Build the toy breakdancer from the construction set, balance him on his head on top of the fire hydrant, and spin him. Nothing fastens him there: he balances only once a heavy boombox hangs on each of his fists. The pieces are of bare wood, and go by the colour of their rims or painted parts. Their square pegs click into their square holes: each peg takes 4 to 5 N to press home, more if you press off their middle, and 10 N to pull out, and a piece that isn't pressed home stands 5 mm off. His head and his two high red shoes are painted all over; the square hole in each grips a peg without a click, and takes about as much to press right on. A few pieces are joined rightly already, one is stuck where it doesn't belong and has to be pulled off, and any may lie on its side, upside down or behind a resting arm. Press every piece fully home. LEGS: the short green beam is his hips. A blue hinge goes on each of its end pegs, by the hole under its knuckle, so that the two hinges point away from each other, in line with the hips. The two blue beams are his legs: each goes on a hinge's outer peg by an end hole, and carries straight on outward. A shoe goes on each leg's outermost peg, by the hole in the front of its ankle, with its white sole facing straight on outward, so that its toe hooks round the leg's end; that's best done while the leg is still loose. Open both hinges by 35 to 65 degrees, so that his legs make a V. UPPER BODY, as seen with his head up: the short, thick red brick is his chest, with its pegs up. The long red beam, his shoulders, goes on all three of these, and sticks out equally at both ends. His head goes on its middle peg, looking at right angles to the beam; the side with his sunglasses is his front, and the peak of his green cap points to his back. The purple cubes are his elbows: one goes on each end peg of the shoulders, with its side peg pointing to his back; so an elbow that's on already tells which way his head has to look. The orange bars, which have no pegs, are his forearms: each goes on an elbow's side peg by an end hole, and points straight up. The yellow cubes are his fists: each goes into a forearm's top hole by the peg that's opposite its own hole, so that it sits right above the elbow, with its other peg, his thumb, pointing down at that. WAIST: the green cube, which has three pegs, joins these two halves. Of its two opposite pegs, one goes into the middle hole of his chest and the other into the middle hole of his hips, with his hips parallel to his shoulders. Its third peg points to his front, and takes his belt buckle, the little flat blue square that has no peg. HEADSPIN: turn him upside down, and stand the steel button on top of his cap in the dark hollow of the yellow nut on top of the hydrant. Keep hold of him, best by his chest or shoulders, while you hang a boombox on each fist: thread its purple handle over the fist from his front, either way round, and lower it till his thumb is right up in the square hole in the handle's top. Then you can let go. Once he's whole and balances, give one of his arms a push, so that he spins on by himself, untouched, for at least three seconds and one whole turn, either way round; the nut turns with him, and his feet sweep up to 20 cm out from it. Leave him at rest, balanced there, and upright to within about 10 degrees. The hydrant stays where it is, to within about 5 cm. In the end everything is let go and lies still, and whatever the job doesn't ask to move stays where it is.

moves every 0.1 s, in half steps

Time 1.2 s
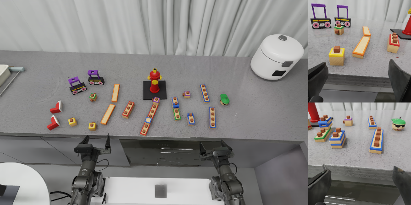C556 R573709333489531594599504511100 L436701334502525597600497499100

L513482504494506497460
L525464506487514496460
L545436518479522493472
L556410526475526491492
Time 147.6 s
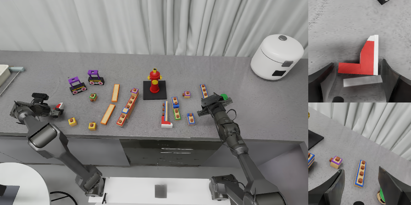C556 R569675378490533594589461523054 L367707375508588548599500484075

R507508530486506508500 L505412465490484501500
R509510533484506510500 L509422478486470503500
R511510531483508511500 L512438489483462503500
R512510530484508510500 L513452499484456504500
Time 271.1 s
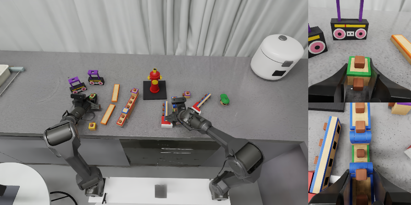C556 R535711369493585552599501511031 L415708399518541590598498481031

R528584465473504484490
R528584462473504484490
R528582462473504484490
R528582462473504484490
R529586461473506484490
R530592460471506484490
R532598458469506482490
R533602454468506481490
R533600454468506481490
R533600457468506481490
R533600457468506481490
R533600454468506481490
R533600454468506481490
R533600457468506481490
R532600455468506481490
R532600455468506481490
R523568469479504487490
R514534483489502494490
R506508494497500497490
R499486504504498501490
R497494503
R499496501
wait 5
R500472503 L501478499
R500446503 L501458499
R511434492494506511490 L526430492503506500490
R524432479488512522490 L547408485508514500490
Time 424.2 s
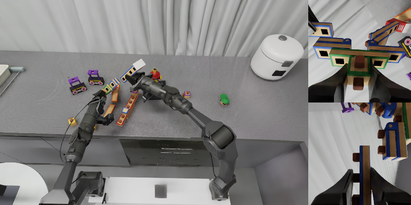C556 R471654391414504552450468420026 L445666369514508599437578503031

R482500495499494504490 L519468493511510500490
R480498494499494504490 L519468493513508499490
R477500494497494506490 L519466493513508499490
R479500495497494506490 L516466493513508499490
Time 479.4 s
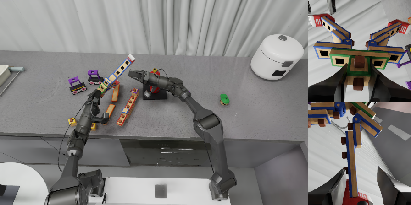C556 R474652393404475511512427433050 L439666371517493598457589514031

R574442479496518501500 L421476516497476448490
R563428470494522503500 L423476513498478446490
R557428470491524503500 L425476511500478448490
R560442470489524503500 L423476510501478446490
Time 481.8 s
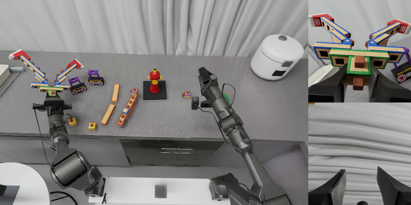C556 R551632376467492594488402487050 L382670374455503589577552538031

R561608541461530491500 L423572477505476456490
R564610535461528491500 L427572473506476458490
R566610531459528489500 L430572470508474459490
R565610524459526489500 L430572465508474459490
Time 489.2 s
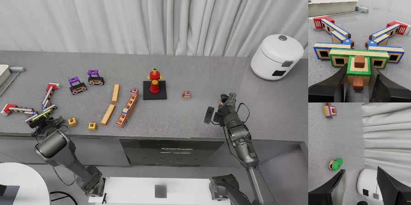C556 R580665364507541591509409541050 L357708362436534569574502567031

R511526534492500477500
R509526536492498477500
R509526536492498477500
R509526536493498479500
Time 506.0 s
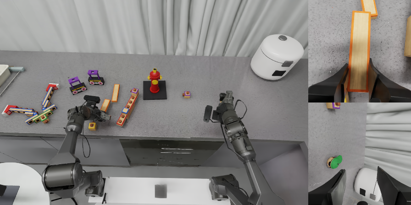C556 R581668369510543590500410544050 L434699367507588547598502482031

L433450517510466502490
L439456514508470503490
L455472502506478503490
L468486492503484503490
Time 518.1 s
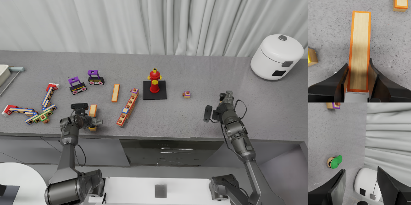C556 R581668369510543590500410544050 L424699356496587548600503504031

L508494500503504500490
L508494500
L506494500
L506496500
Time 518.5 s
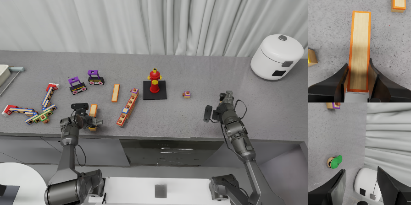C556 R581668369510543590500410544050 L424698356496587549600503503031

L504496501
L504496501
L504496501
L506496500
L506496500
L503496500
L503496500
hold
L501496501
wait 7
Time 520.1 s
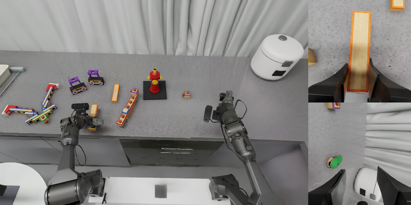C556 R581668369510543590500410544050 L425698356497587549600503502031

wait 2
L500502503
L500506503497500500490
L499510501
L499512501496500499490
L499516504493500498490
L499518504493498498490
L497514503493498498490
L499510501
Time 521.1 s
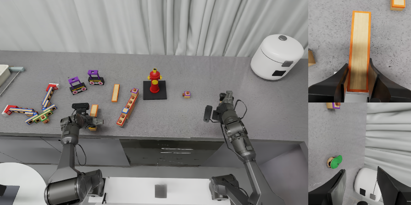C556 R581668369510543590500410544050 L425699356497588548600502502031

L499510501
L499510499
L500510500
L499510499
L499510499
L499510499
L500510500
L500510500
L500510500
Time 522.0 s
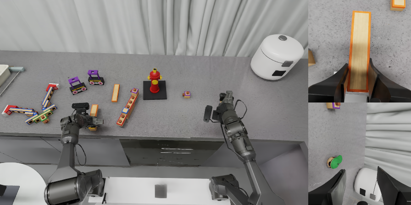C556 R581668369510543590500410544050 L425699357497588547600502502031

L499510499
L499510499
L499510499
L499510499
L500510500
L499510499
L499508499
L499508499
L499510499
L499510499
L499508499
L500510497
L500510497
L499508499
L497508497499500501490
L497506497
L496504496500498500490
L496502496
L496502496
L496502496
L496502496
L499502496
L499502496
L497502497
L497502497
L497502497
L497502497
L499502496
L497502497
L497502497
L499502496
L497502497
L497502497
L499502496
L497502497
L497502497
L497502497
L497502497
L499502496
L499502496
L499502496
L499502496
L499502496
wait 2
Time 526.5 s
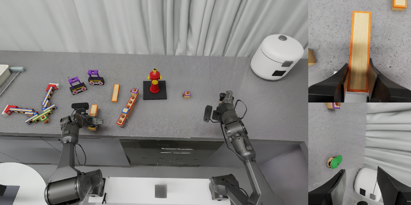C556 R581668369510543590500410544050 L424699357497588547600502503031

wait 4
L500498500501500501490
L501494499504500501490
L501492499
L500490500
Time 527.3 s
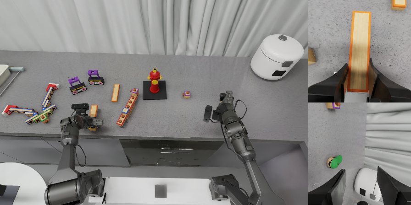C556 R581668369510543590500410544050 L424699356497588548600502503031

L499490504
L499490504
L499490504
L500490506
L500490506
L500490506
L500490506
L500490506
L500490506
L500490506
L500490506
L500490506
L499490504
L499492504
L499492504
L500492503
L500492503
L499492504
L499492504
L499492504
L499492504
L499492504
L499492504
L500492506
L501492504
L500494503
L499496501
L500496503
L500498503
L499500504
L499500504
L499502504500500500490
L497506506
L497508506497500500490
L497510506
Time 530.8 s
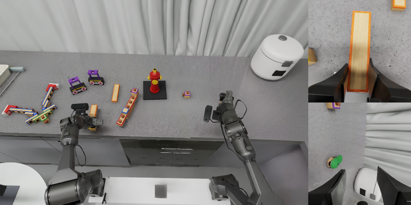C556 R581668369510543590500410544050 L424699356497588548600502503031

L496512507496500499490
L496510507
L498508507
L500508506
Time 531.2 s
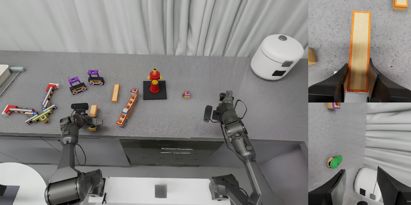C556 R581668369510543590500410544050 L424699356497588547600502503031

L501508504
L501506504
L501506504
L500506503
L500508503
L500506503
L501506504
L501506504
L501506504
L500506503
L500506503
L500506503
L501506504
L501506504
L501506504
L500506503
L500506503
L500504503
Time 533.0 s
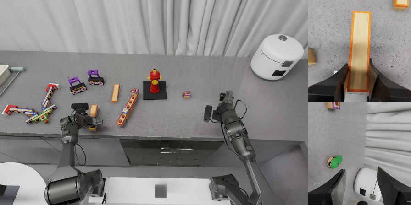C556 R581668369510543590500410544050 L424700356497588547600502503031

L500504503
L500504503
L501502504
L501502504
L501512501496500499490
L501522499492500497490
L502530493489500497490
L503532489486500497490
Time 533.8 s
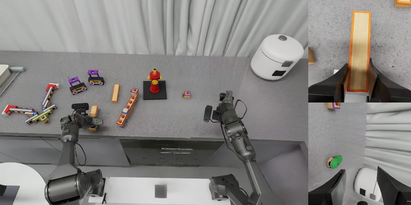C556 R581668369510543590500410544050 L424701357497589545600502503031

L504532487486500497490
L503534483486500497490
L503536480486500497490
L506538477483500497490
L505542476483500497490
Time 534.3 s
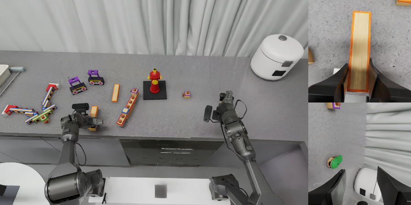C556 R581668369510543590500410544050 L424702357497590544600501504031

L506544475482500495490
L506548472479502495490
L506548472480502497490
L506546472480502497490
L506544472482500495490
L506544472482500495490
L506544472482502495490
L506544472482502495490
L508544470482502495490
L509544472482502495490
L509544472482502495490
L508544470482502495490
L505526482489500497490
L503508494497500500490
L503502500500500500490
L501496504503500500490
L500496503
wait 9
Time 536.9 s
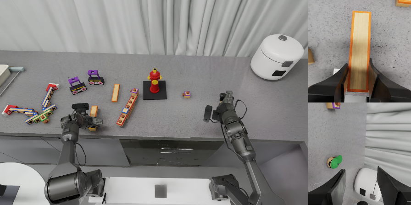C556 R581668369510543590500410544050 L424702357497590544600501504031

hold
hold
R491510506497504511507 L501480501
R486520511494508525507 L501462501
R473534518491516542500 L510446504500506503490
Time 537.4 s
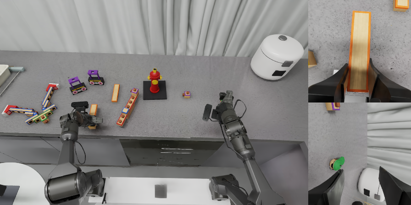C556 R580670370510546588508411545056 L424698358497589546600501503031

R464544521488522554500 L520440506498514507490
R456550520485526562500 L532452508498520513490
R457550519483530561500 L539466512500526517490
R457552516483532561500 L542476512501526518490
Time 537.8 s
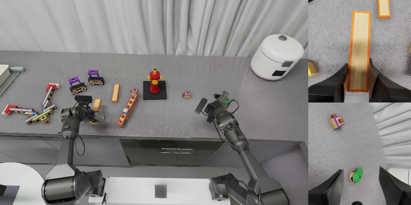C556 R573678373506556583543423548056 L430690360498588547599508491031

R457552513482534559500 L542476515503528517490
R456552509483536558500 L545476515503526517490
R453550506482538556500 L546476516504528518490
R455542499483540558500 L546476516505528520490
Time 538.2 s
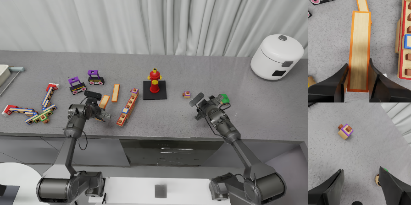C556 R566687376504565576573446542056 L439685363499586551595516475031

R455532494486540558500 L546476516507526519490
R455516485489540561500 L549474516508526517490
R457504481490538562500 L549474516508526517490
R458494477490536562500 L551476515510526519490
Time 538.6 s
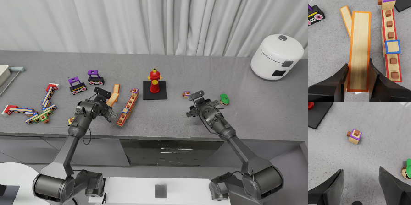C556 R558691375498570572594476526056 L448681365502583555589524461031

R458490474490536562500 L553480515510526519490
R455486471490534562500 L556486512510526519490
R457482470490534562500 L558488511510526519490
R455478468489534561500 L561494511510528519490
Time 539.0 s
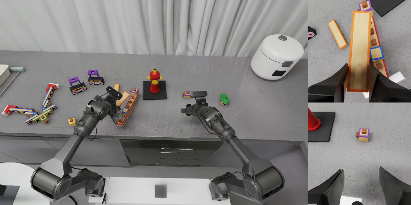C556 R552691372490572569599509505056 L459680365505582558579532448031

R455476468488534562500 L562496510511528517490
R454476467486534563500 L563502508512528519490
R454474467485532562500 L565506507512528519490
R454472467483532561500 L565510504512528519490
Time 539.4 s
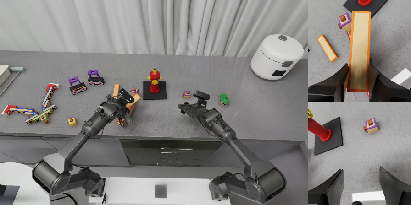C556 R544689368480573566590540483056 L471681364509580559566540437031

R454472464482532562500 L565512501511530517490
R454472464481532560500 L565514496512530516490
R453470462479530562500 L564516491512530516490
R454470461478530560500 L565516487514530517490
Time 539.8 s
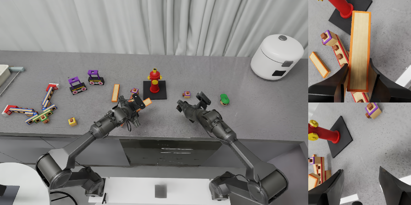C556 R537686364470572562567562460056 L483684362514579560552546428031

R453468460475530560500 L565516484514530517490
R453466460472528560500 L564516480514530517490
R454466458472528560500 L564514477515530516490
R460468461474524553500 L556512480515528513490
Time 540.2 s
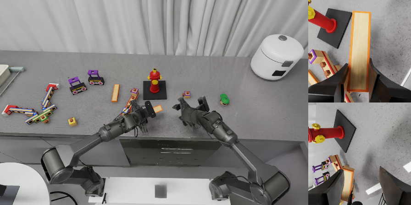C556 R530683360460571558537571440056 L495687357520577560536552422031

R464470463476520548500 L547508482514524512490
R469478471481514535500 L534504486513518510490
R471482475483510528500 L526502489511516509490
R475496488487504515500 L516500493510512507490
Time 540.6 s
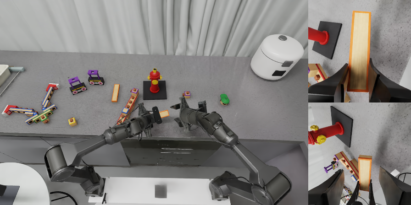C556 R526680357454569556518569430056 L502689353524576560527554420031

R475508497490500507500 L511500497510510507490
R479512498491496503500 L506498500510506507490
R483510497494496503500 L501498501510506507490
R487500493 L496496504510504507490
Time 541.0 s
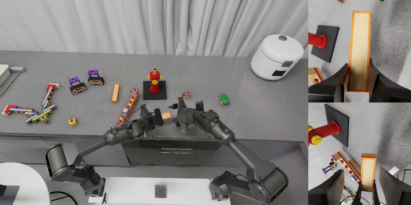C556 R524683358454571553517566426056 L503690352526576560524555420031

R489496491 L494496506508502506490
R492492491 L494496506508502506490
R492492491 L494496506508502506490
R492492491 L494496506508502506490
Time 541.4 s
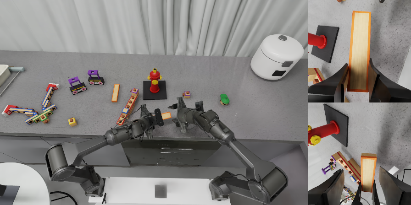C556 R524683358454571553517565426056 L504690352526576560523555420031

R492492491 L494496506508502506490
R492492491 L493496507508502506490
R493492493 L493496507507502504490
R493492493 L494496506506500503490
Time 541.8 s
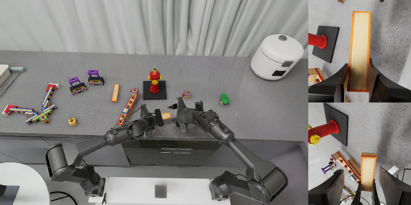C556 R524683358453571552517565426056 L503690352525575561523556421031

R493492493 L496494504506500503490
R493492493 L494496506506500503490
R494494494 L494496506506500503490
R496494493 L494496506506500503490
R496494493 L496494504506500503490
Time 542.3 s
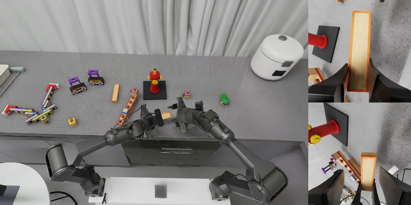C556 R524683358453571552517565426056 L503690352525575561523556421031

R493494493 L496494504506502503490
R493494493 L496494504506502503490
R494494491 L494496506506502503490
R496494493 L494496506506502503490
R496494493 L494496506506502503490
R496494493 L494494506504500504490
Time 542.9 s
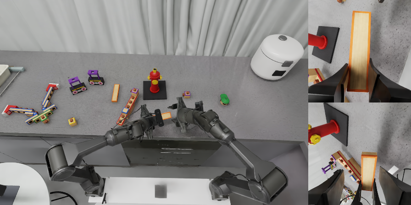C556 R524683358453571552517565426056 L504690352526575561523556421031

R494494494 L493494504504500504490
R496494493 L493494504504500504490
R494494491 L494494506506500503490
R493494493 L494494506506500503490
R493494493 L493494504504500504490
R494504494497498500500 L493494504504500504490
R493516496494498497500 L494494506507500504490
R493526496493498496500 L493494504504500504490
R493532496490498496500 L493494504504500504490
R492530500492498494500 L491494506504500504490
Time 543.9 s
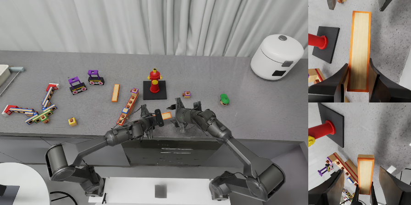C556 R523687358455574550518562424056 L504690352526575561523557421031

R490528501493498496500 L491494506504500504490
R487522501494496497500 L493494504504500504490
R492510500 L493494504504500504490
R490506501499496499500 L491494506504500504490
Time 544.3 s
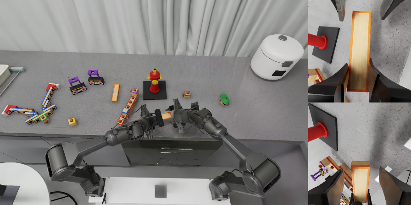C556 R522692359457577546521558422056 L504690352526575561523557421031

R489504500 L491494506504500504490
R489504500497498500500 L491494506504500504490
R489504500 L493494504504500504490
R487504501497498500500 L493494504504500504490
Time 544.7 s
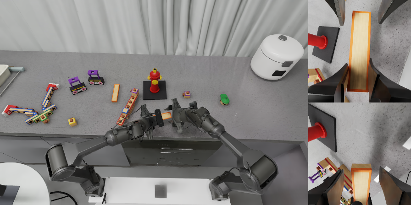C556 R521694361458579545521557421056 L504690352525575561523557421031

R492502497 L493494504504500504490
R494496494 L494494506506500503490
R496494493 L494494506506500503490
R496492493 L494494506
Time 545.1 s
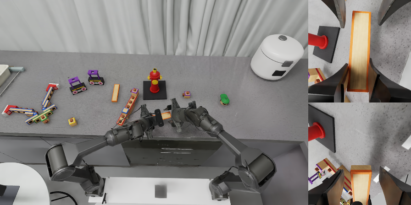C556 R520695361458579544522556420056 L503690352525575561522557421031

R496492493 L496494504
R497492491 L494496503
R496492490 L496496501
R496494490 L496498501
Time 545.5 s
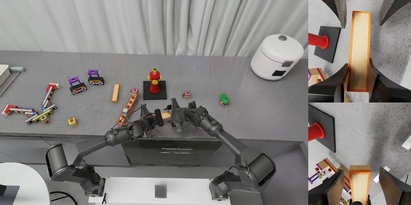C556 R520695361458579544522556420056 L503690352525574562522558422031

R497492491 L496498501
R497492491 L497498500
R497494491 L497498500
R497494491 L496498501
R497492491 L496498501
R497492491 L496498501
R497494491 L496498501
R497494491 L496498501
R497494491 L497498500
R497494491
R497494491
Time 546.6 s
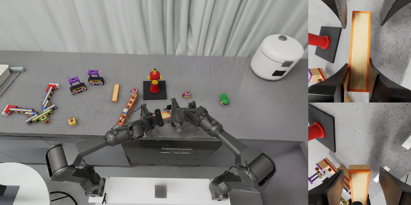C556 R520695361458579544522556420056 L503689353525574563522559422031

R499494493
R499494493
R500494494
R501494496
R501494496
R501494496
R500492497
R500492500
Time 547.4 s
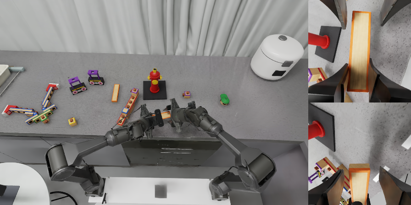C556 R519694361457579544522556420056 L503690352524574563522559422031

R500492500
R499494499
R500496497
R500496497
R500498497
R500498497
R501498496
R501498496
hold
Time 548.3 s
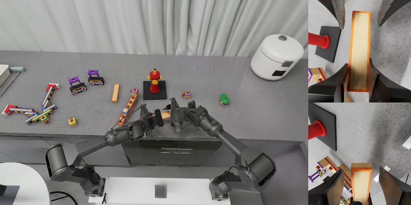C556 R519694361457578545522557421056 L503689352524574563522559422031

R501498496500498500460
R500498497500498500460
R500498497500500500460
R500498497500500500469
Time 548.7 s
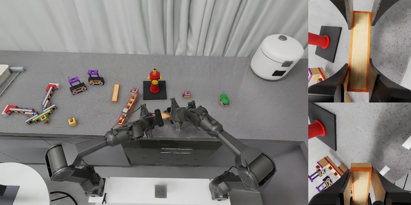C556 R519694361457579545522557421031 L503689352524574563522559422031

R500498497500500500469
R500498497500500500469
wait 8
L500500500499502501525
L500502500499502501525
L500500500500502500521
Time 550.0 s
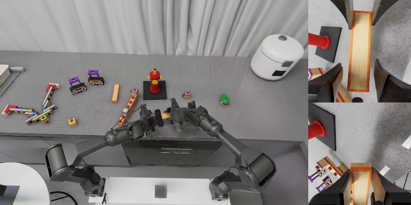C556 R519694361457579544522556420031 L503689352524574563521559422054

hold
hold
hold
hold
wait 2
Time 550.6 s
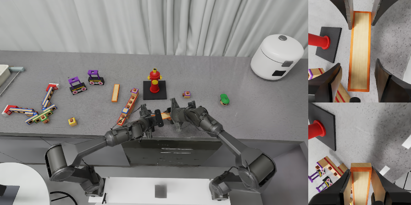C556 R519694361457579544522556420031 L503689352525574563521559422055

hold
hold
hold
hold
L492484486
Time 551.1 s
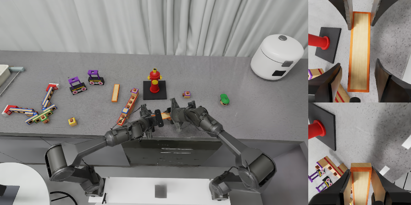C556 R519694361457579544522557421031 L503689352525574563521559422055

L486466471
L467452465496492499500
L455444465492484494500
L446454488489476486500
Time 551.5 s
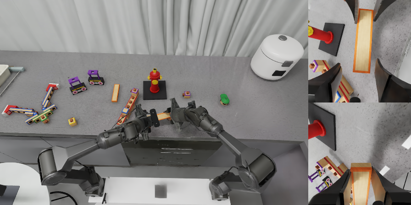C556 R519694361457579544522557421031 L498682348524575562526557422055

L445470506488470481500
L444484520486466480500
L443490524486464477500
L446490522488464476500
